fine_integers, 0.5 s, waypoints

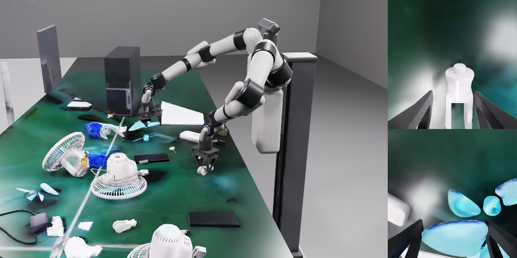R 471 -266 94, -23 -11 -97, 96 -17 -21, 65. L 262 95 20, 0 0 -100, -65 76 0, 45. Camera 477 1802 824, -9 -93 -34, -100 10 0
47139,-26649,9377,-23223,-19800,3856,6545,26231,9547,1968,-10812,29472,-62,4463

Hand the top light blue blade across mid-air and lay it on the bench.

46526,-26808,9335,-23255,-19601,4004,6039,26250,9540,1984,-10810,29476,-61,4566
